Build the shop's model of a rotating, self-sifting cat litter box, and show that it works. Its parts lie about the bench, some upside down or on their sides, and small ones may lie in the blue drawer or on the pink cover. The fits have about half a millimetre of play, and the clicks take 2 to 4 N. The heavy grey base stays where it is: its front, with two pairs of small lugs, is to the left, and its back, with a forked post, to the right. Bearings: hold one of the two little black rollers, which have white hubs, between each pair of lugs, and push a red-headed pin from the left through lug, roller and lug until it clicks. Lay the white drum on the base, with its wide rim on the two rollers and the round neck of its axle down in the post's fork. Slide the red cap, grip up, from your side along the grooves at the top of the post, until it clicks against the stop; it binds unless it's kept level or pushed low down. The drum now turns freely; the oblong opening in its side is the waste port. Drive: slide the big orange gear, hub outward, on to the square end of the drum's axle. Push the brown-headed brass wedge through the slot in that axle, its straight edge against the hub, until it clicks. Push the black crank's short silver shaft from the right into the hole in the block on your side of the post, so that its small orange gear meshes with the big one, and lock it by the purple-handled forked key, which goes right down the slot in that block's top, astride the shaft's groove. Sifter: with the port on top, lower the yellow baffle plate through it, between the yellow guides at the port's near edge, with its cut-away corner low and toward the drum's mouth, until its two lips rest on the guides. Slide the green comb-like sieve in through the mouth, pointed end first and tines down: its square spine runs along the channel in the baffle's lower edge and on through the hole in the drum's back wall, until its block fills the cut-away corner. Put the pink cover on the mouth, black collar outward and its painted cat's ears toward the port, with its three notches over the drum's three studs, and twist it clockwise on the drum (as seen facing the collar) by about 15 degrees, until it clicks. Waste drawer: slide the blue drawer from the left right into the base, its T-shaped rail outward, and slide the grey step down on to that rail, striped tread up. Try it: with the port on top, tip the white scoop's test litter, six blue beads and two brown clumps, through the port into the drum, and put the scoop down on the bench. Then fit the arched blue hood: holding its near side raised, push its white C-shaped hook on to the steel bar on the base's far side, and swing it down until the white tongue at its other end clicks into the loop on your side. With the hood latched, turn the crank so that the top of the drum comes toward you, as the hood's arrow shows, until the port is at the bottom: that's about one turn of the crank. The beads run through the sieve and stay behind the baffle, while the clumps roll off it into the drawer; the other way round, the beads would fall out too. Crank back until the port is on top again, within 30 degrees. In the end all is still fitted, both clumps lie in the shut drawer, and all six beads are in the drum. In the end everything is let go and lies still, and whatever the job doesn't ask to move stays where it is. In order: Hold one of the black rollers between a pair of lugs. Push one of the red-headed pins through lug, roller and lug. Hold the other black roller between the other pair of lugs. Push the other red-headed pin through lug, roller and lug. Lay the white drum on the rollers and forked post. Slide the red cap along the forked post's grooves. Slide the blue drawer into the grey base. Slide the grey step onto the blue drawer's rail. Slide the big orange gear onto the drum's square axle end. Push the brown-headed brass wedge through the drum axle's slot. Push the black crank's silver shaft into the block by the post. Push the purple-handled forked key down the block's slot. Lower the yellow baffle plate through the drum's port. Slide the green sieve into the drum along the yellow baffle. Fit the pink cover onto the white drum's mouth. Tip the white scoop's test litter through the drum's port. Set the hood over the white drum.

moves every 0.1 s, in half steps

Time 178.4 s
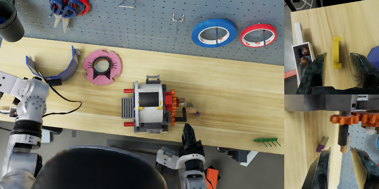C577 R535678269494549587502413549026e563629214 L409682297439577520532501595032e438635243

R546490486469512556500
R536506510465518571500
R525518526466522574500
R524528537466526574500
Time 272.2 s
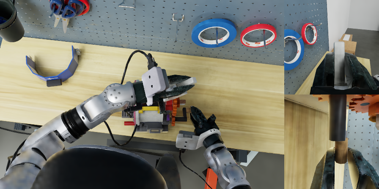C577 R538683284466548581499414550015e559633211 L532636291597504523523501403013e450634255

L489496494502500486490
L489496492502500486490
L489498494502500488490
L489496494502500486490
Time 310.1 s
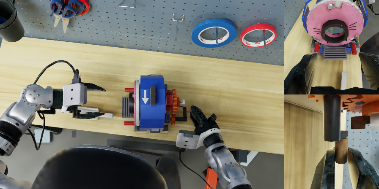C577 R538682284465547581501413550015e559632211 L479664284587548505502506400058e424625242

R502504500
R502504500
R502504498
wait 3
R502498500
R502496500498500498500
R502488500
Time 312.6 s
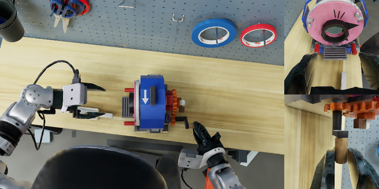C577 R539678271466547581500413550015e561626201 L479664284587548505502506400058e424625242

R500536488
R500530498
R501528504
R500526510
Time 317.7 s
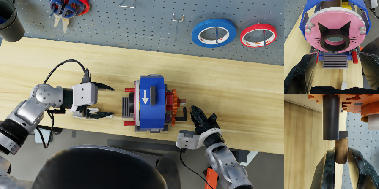C577 R538681284466548581499414551015e560632211 L485663284587549505502506400058e426626244

L524496500
L522496500
L522496500
L522496500
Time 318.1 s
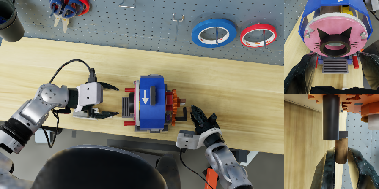C577 R538681284466548581499414551015e560632211 L488663284587549505502506400058e426626244

L516496499
L510496500
L506496501
L506496501
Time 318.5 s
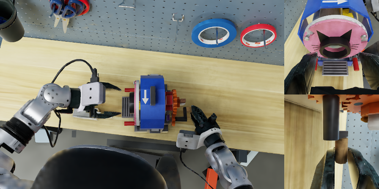C577 R538681284466548581499414551015e560632211 L489663284587549505502506400058e427627245

L506496501
L506498499
L504498499
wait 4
L506460501500500514500
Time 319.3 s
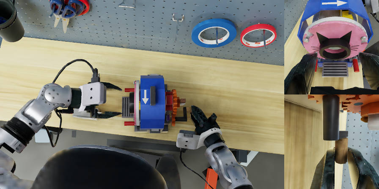C577 R538681284466548581499414551015e560632211 L490662284586550504501507400058e427626246

L511420502501498528500
L526406498498498537500
L543418493494496537500
L541454489493496532500
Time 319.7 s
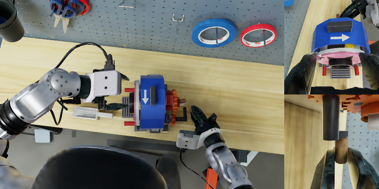C577 R538681284466548581499414551015e560632211 L496645286575565507499511401058e427619256

L526490488490496526500
L517506491491496520500
L516502497494496515500
L514500498496498511500
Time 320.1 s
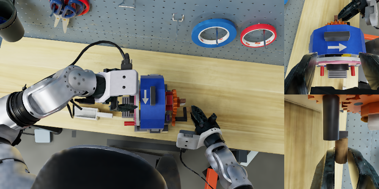C577 R538681284466548581499414551015e560632211 L501644285568573506499508400058e433617263

L512500498495498509500
L510498500497498509500
L511498502497498509500
L511498502497496509500
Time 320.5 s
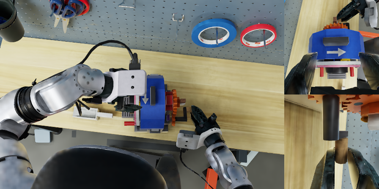C577 R538681284466548581499414551015e560632211 L503643285564576505498508400058e437617266

L506500501497496507500
hold
L497502505
hold
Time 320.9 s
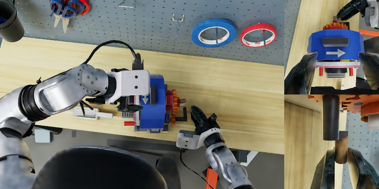C577 R538681284466548581499414551015e560632211 L504644285562578505499507400058e439617267

hold
hold
hold
hold
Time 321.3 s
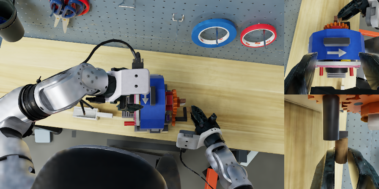C577 R538681284466548581499414551015e560632211 L504644285562578505500507400058e439617267

R500500500500500500519
R500500500500500500519
R498500500500500500512
hold
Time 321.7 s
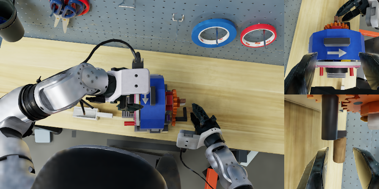C577 R539681284466548581499414551033e560632210 L504644285562578505500507400058e439617267

hold
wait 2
R508494487 L498500500
R520486474 L494500499
R533478468 L492500499
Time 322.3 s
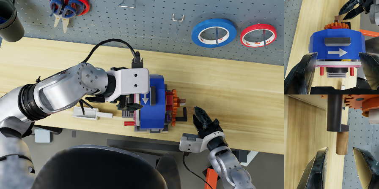C577 R541680281466549580498414552033e561630209 L503644286562578506500507400058e439616267

R537472476 L492500499
R524478486 L495500497
R524482496 L495502497
R526486500 L495502497
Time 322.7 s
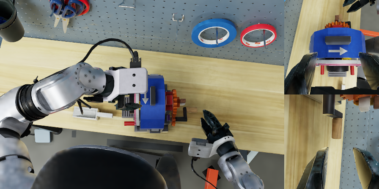C577 R546677279465548581498414551033e564626206 L503643286562578506500508400058e438616267

R530490499 L495502497
R528494497 L496502499
R524494498 L496502499
R524494498 L496502499
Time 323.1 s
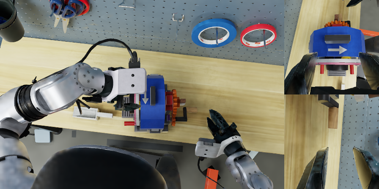C577 R550675279465548581499414551033e566624207 L502643285562578506500507400058e438616267

R522494498
R522496498
R522496498
R518498497
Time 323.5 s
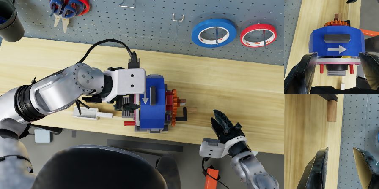C577 R552675279465548580499414551033e567623207 L502644285562578506500507400058e437616267

R512498500
R508498501
R508500499
R508498499
R508498501
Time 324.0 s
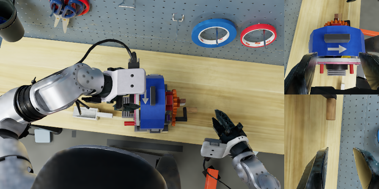C577 R553674279465548581499414551033e567622207 L502644285562578506500507400058e437616267

R506500499
hold
hold
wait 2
L494500501
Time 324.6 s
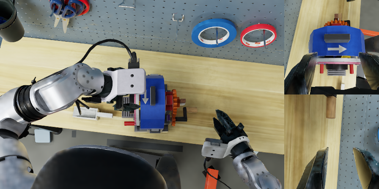C577 R553674279466548581499414551033e567622207 L502644285562578506500507400058e437616266

L488500500
L486500500
L492498499
hold
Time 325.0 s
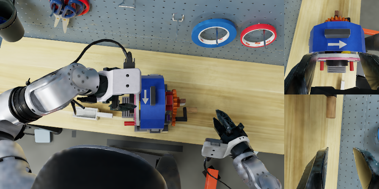C577 R553674278466548581499414551033e567622207 L500644285562578506500507400058e435616266

hold
hold
hold
hold
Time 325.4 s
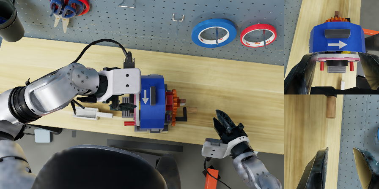C577 R553674278466548581499414551033e567622207 L500644285562578506500507400058e435616265

hold
hold
hold
hold
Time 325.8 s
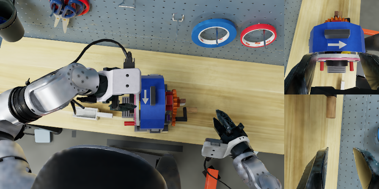C577 R553674278466548581499414551033e567622207 L500644285562578506500507400058e435616265

hold
hold
hold
hold
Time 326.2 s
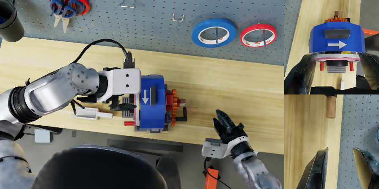C577 R553674278466548581499414551033e567622207 L500644285562578506500507400058e435616265

done
